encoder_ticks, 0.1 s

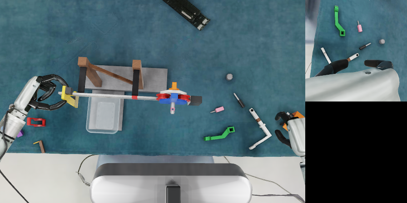R joints -35 -107 94 -95 -37 -36 -101, 323 -380 187, 32 42 -85, 92 8 38, 31, tips 1 102 112, -9 127 137, -14 82 80, -29 82 69, -48 84 66. L joints -27 -56 -9 -85 99 65 -80, 399 261 300, -5 -100 1, 100 -5 1, 35, tips -4 94 115, 14 123 138, 14 82 75, 29 81 63, 47 85 58. Camera 218 13 1135, 19 0 -98, 0 -100 0
1645,830,3115,965,1629,1635,898,31,1,102,112,-9,127,137,-14,82,80,-29,82,69,-48,84,66,1735,1407,1945,1085,3179,2789,1141,35,-4,94,115,14,123,138,14,82,75,29,81,63,47,85,58

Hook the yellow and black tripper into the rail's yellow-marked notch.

1645,830,3115,965,1629,1635,898,37,2,102,112,-9,127,137,-14,82,80,-29,82,69,-48,84,66,1739,1393,1947,1094,3180,2790,1147,20,-4,94,115,14,123,138,14,82,75,29,81,63,47,85,58
